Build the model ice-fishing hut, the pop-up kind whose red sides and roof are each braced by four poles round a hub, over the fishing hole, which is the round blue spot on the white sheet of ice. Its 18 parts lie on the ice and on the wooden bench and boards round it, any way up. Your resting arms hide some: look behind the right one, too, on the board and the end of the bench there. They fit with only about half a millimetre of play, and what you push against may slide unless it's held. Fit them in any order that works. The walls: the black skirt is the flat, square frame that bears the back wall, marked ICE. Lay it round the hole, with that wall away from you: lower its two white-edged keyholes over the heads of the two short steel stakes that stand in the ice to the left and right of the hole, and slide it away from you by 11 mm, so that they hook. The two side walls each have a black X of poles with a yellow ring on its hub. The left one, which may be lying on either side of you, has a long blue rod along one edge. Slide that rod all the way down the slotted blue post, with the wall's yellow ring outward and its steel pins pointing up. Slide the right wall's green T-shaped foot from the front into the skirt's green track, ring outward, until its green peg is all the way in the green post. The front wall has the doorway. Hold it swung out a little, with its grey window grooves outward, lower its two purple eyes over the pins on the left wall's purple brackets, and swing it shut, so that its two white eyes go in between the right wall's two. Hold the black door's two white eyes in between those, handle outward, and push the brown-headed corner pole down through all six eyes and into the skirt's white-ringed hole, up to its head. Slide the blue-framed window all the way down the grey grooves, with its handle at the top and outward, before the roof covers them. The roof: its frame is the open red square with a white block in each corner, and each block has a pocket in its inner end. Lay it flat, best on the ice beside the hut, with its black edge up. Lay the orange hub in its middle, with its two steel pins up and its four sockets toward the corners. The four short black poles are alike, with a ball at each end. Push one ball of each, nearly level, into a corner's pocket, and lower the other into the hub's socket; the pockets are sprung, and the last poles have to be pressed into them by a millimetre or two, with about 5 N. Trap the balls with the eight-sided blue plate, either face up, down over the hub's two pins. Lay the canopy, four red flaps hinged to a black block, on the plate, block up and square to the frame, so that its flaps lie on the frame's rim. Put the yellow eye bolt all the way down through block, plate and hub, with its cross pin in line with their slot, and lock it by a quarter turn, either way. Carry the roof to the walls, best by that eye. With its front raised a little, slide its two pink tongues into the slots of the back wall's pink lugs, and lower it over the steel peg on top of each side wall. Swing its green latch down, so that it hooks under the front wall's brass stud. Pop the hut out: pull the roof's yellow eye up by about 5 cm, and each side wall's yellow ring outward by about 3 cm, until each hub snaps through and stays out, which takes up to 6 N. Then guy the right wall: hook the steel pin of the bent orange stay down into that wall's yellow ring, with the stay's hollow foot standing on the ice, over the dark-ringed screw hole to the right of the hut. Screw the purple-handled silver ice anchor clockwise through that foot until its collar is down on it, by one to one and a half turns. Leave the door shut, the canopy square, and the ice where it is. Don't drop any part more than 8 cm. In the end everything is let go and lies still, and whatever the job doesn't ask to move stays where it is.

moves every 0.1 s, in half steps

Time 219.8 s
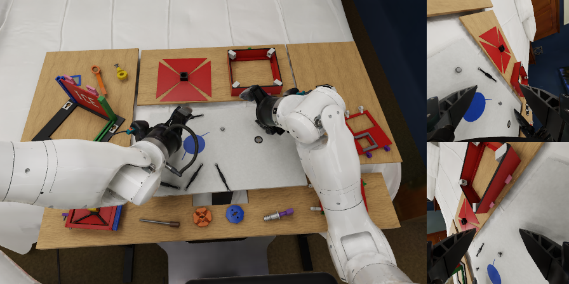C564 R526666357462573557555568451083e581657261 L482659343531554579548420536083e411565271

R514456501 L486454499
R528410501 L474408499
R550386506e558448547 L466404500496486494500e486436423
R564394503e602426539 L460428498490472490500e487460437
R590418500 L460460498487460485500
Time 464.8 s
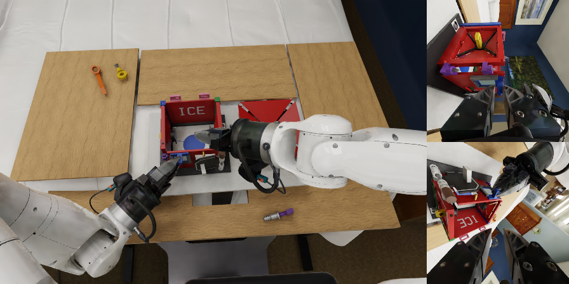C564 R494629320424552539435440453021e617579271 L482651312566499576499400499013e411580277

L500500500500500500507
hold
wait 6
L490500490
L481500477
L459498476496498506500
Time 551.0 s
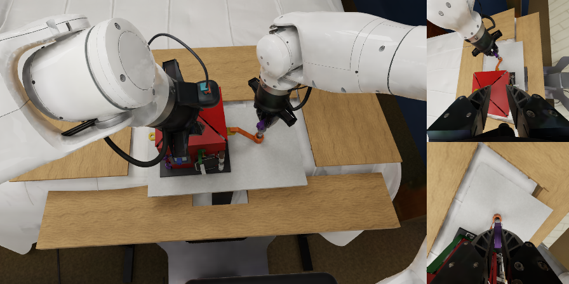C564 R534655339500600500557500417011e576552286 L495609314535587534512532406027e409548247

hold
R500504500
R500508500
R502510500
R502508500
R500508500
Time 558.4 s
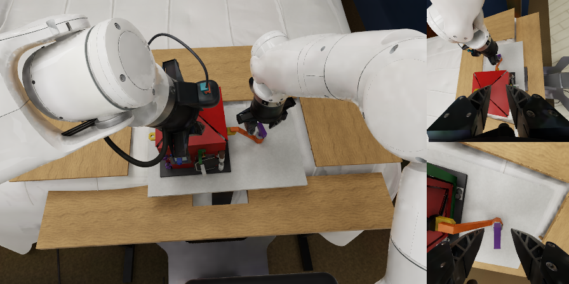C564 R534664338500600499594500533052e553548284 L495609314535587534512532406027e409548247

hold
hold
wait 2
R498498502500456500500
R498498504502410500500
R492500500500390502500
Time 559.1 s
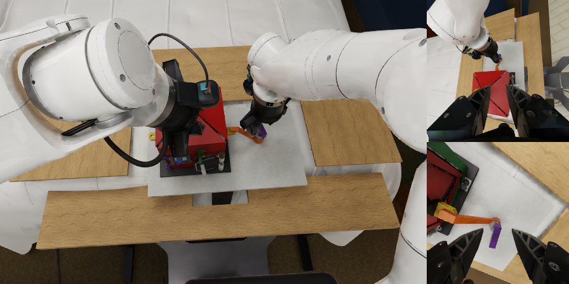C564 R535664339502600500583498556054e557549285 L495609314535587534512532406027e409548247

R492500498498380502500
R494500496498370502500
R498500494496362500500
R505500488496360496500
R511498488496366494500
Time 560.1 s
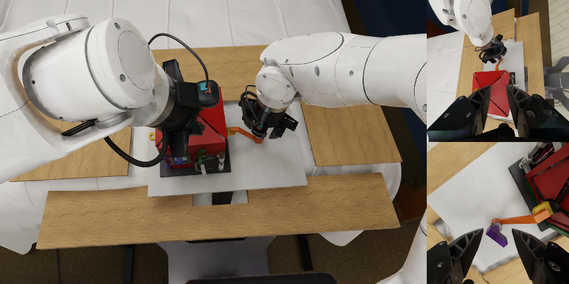C564 R534664339500600500408500539054e568550285 L495609314535587534512532406027e409548247

R504500500500398498500
R500500500500398500500
R496500500498398500500e555530513
R496500500498398500500
R492502502498396504500
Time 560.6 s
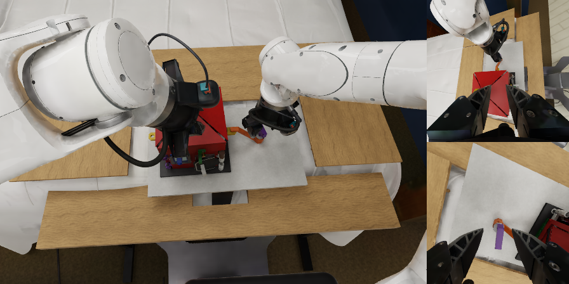C564 R535664339502600500413502451054e577555287 L495609314535587534512532406027e409548247

R494502500498388504500
R498502500498378502500
R506500498500362498500
R514500497500344494500e462474498
R525500489499328488500e448466498
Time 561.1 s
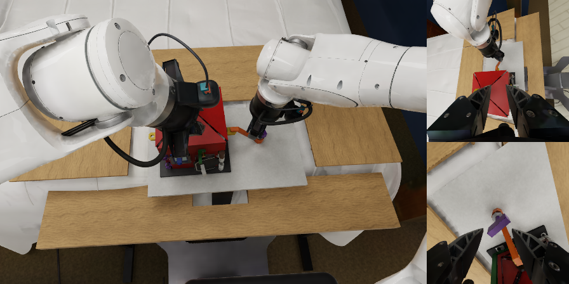C564 R529664341493600505458501409054e583560289 L495609314535587534512532406027e409548247

R539500480497322480500e450470498
R547500478493372478500e466480498
R543500484495436482500e480490499
R516498501500488494500
hold
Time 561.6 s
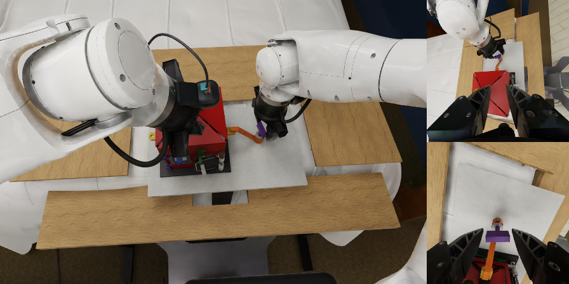C564 R534664339500600501533501406054e577556289 L495609314535587534512532406027e409548247

hold
hold
hold
R500500500500500500460
R500500500500500500460
R500500500500500500460
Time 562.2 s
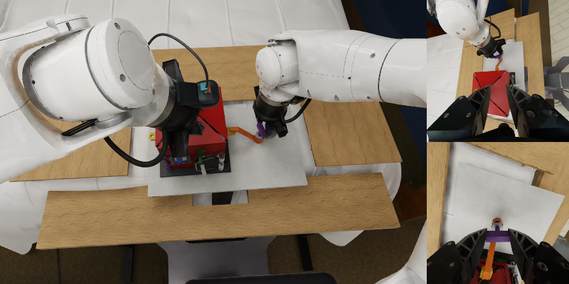C564 R534664339500600501533501406040e577556289 L495609314535587534512532406027e409548247

R500500500500500500461
R500500500500500500461
R500500500500500500461
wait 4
R500502500500538500490
R500502500500574500490
R500502500500584500490
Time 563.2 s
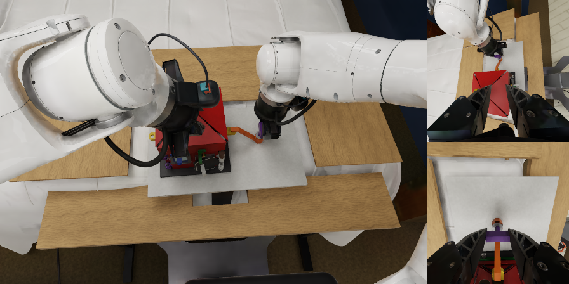C564 R534664339501600500506500400040e578557289 L495609314535587534512532406027e409548247

R500502500500584500490
R500502500500586502490
R500502500500586502490
R498502500500584502490e480478493
R498502500500588500490e435442487
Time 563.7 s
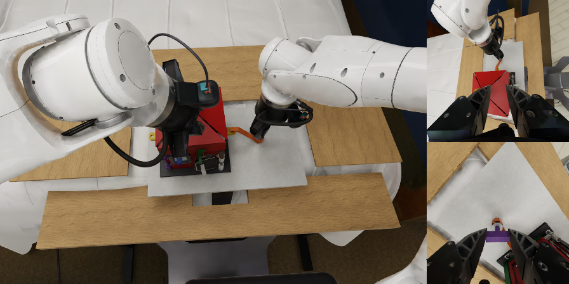C564 R534664339499600500432500427040e582560288 L495609314535587534512532406027e409548247

R502502498502598498490e411432482
R504502496500608498490e407438480
R504504496500616498490e407448480
R504504496500622498490e413460482
R504502496500622498490e425472484
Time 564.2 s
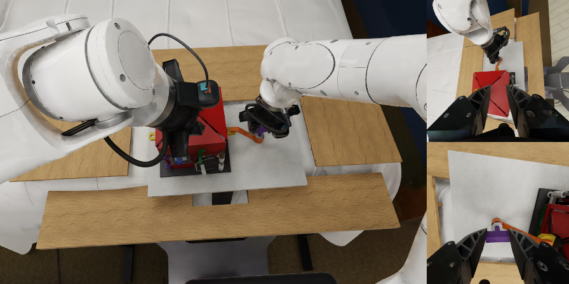C564 R534665339500600501400500493040e567549285 L495609314535587534512532406027e409548247

R502504496498622498490e440482489
R502504496498616498490e458492494
R502504496498606500490
R500502496500592500490
R500502496500586500490
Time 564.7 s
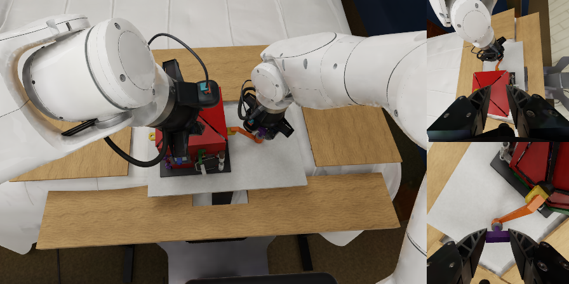C564 R534665339500600501437500578040e559548284 L495609314535587534512532406027e409548247

R498502496498584500490
R498504496498584500490
R498504498500584500490e523514511
R498502498500584500490e531516514
R498502498500586504490
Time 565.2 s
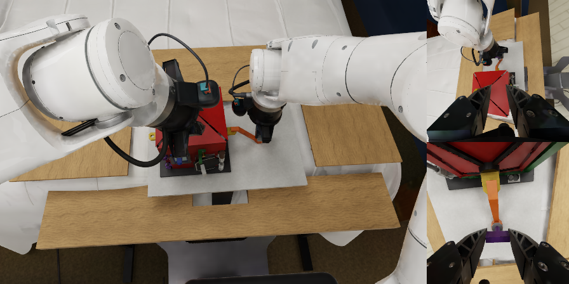C564 R534665339501600501512499599040e562550286 L495609314535587534512532406027e409548247

R500502498500586502490
R502502498498550500490
R506502496498512500490
R504502496
R504502496
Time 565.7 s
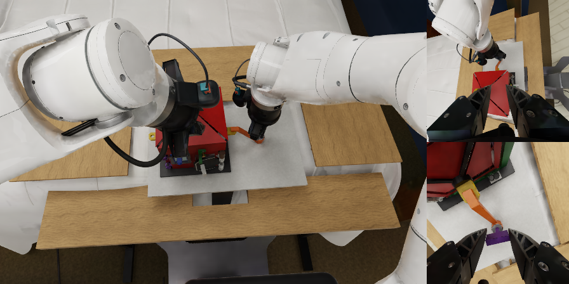C564 R533665339500600501540499592041e564551287 L495609314535587534512532406027e409548247

R504502496
R504502496
R504502496
R504502496
R504502496
R504502496
R504502496
R504502496
R504502496
R504502496498502498516
R504502496498502498516
R504502496498500500514
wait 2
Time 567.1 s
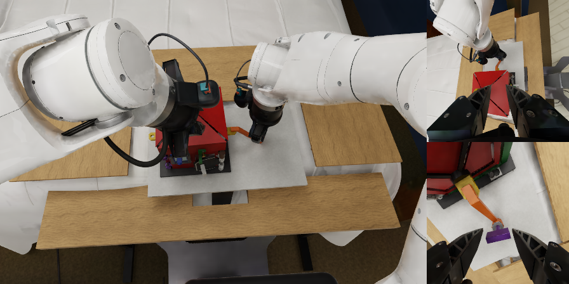C564 R534665338501600500540500592056e564551287 L495609314535587534512532406027e409548247

hold
R496500502
R498488502
R498474502
R500462504
R498458504
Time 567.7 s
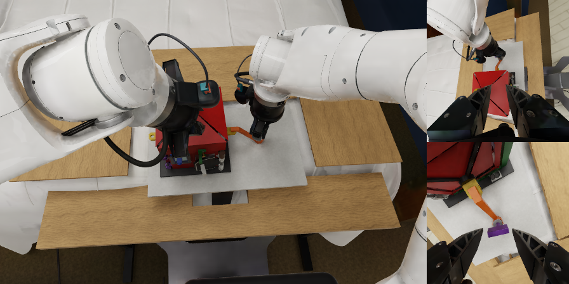C564 R535660338500600499540501592056e564548285 L495609314535587534512532406027e409548247

R498442502e489468471
R496428502e486462465
R500452506
R500482508
hold
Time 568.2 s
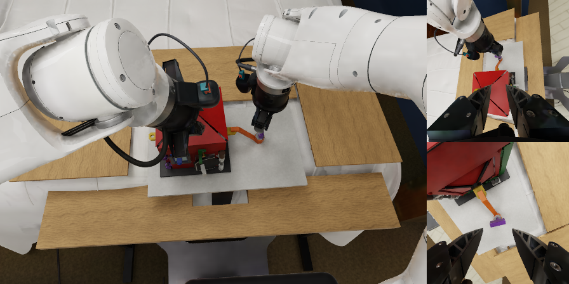C564 R534651338500600500540500592056e563543280 L495609314535587534512532406027e409547247

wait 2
L500522494502520510495
L501544488503540520495
L501556482503546526490
L501556482503546526493
L501556482503546526500
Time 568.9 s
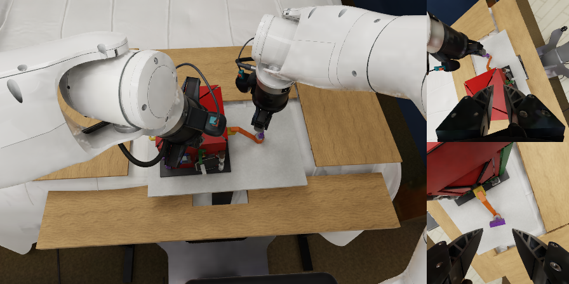C564 R534650339500600500540500592056e563543280 L496620312528592526471534410018e414545251

L501556484503546526500
L501554482501546526493
L501554482501546526493
L501554484503548526493
L499556484503548526500
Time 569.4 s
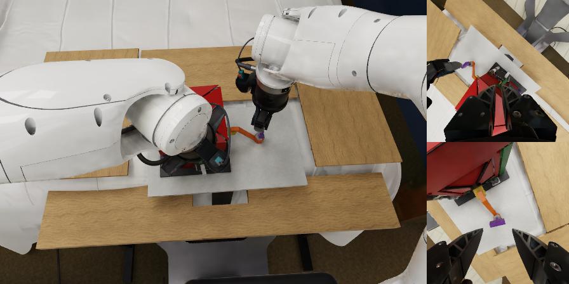C564 R534650339500600500540500592056e563543280 L496632308517597520433526430009e422541258

L499556482503546526492
L499556482503546526495
L501554482503548524500
L501554484503548526500
L501558486501540524500
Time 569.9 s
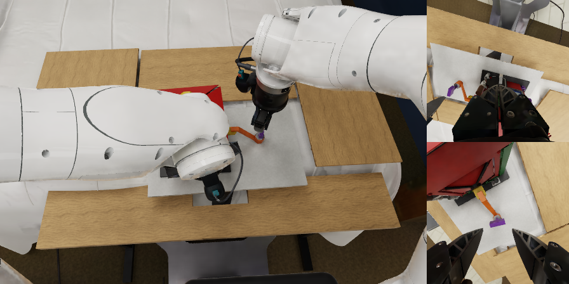C564 R534650339500600500540500592056e563543280 L497647305501598520405507470000e436539266

L501562486501536520500
L498558492500520510500e528520537
L496554496498506504500e514524535
L498552500
L498550502
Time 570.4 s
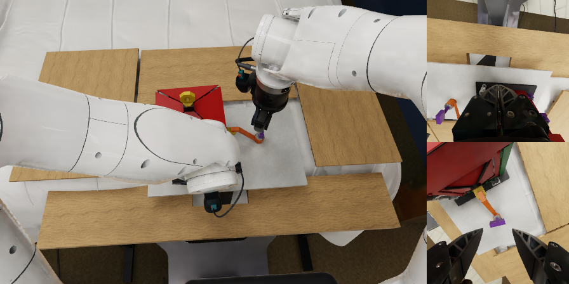C564 R534650339500600500540500592056e563543280 L497660304496598520402500482000e443543275

L498528502
L498508502
hold
hold
L500500506
L498500510
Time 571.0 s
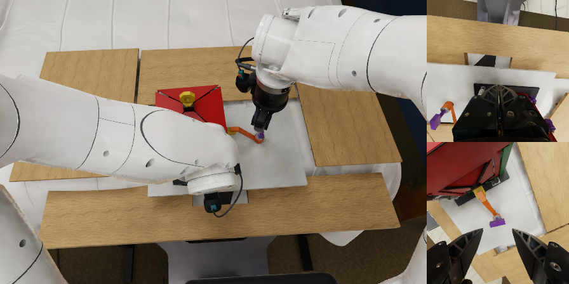C564 R534650339500600500540500592056e563543280 L496663304496598520402500482000e444545277

L495502512
L495502512
L493500512
L494500510
L494500510
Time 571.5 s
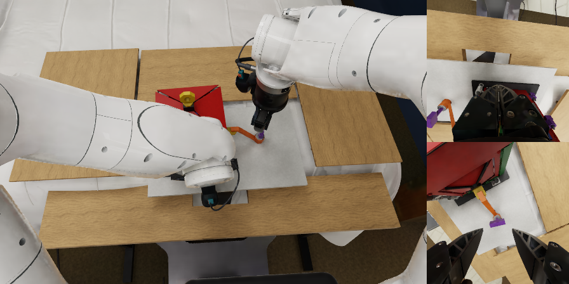C564 R534650339500600500540500592056e563543280 L495663307496598520402500482000e444545277

L493500512
L496500508
hold
hold
hold
L502482492
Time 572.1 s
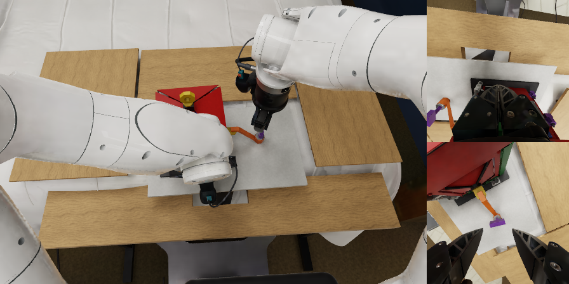C564 R534650339500600500540500592056e563543280 L494663308496598520402500482000e442544276

L503464486
L497436486
L488420489
L464414492500502498519
L442418489498502498519
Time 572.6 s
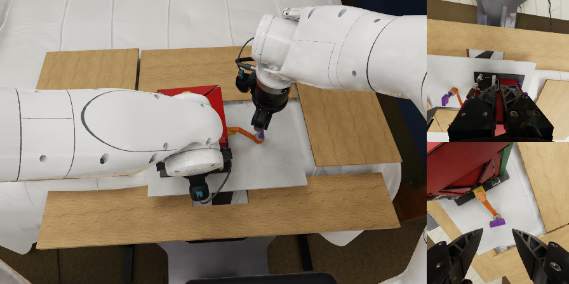C564 R534650339500600500540500592056e563543280 L489645306497598519401500483011e432539263

L425426486496500500521
L423432486494498500509
L417438486494498500517
L414442488496500498513e419538428
L424456488496500498526e433542441
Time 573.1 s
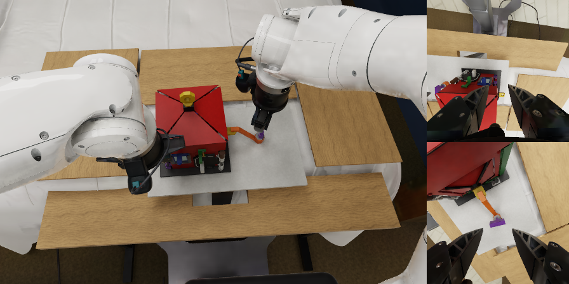C564 R534650339500600500540500592056e563543280 L468629302497599514401500483041e412544245

L434466491496498498520
L442472491496498500512
L464482496
L472490497
L468492494e496498468
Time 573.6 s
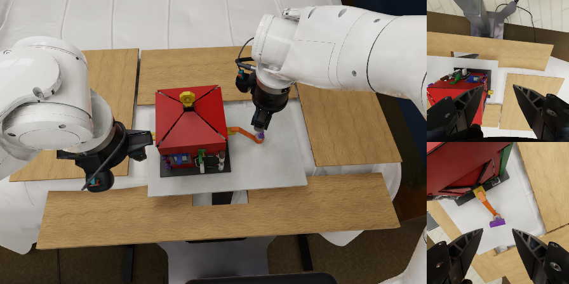C564 R534650339500600500540500592056e563543280 L456624300498599512402500483056e404550236

L468492494498500498500e502490466
L472492497
L480494497
L484496497
L486496497e513482483
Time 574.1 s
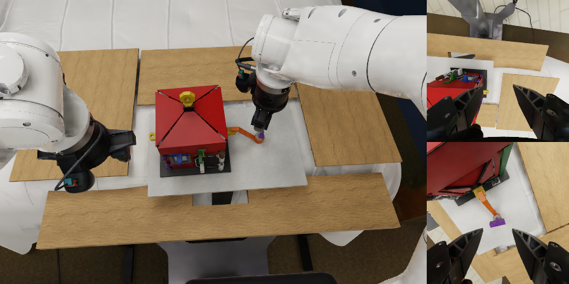C564 R534650339500600500540500592056e563543280 L451622300499599511401501483056e403550231

L488496497e519476483
L484496499498498502500
L486496499
L490496500
L496498498
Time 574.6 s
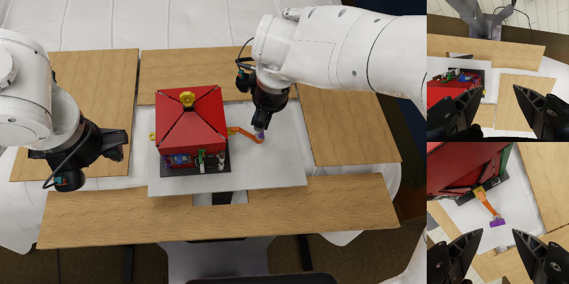C564 R534650339500600500540500592056e563543280 L448622299498599510402500482056e405548228

Le506492494
Le508490494
hold
hold
hold
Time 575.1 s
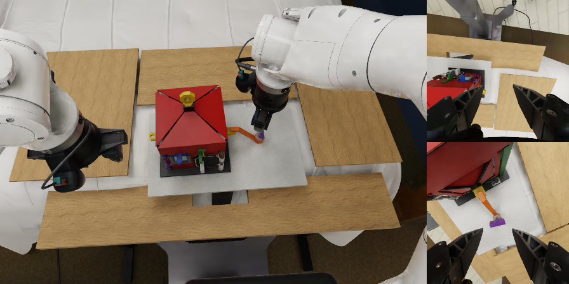C564 R534650339500600500540500592056e563543280 L448622299498599510402500482056e406547227

hold
hold
hold
hold
hold
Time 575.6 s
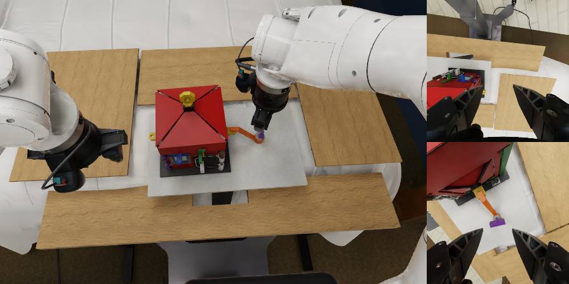C564 R534650339500600500540500592056e563543280 L448622299498599510402500482056e406547227

hold
hold
hold
hold
hold
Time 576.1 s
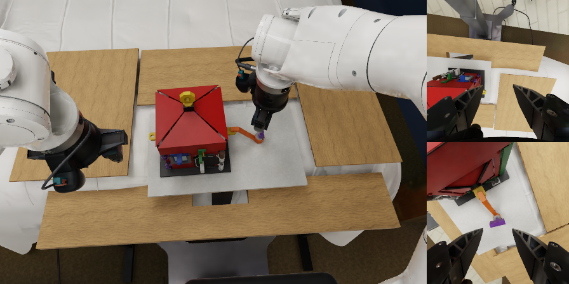C564 R534650339500600500540500592056e563543280 L448622299498599510402500482056e406547227

done
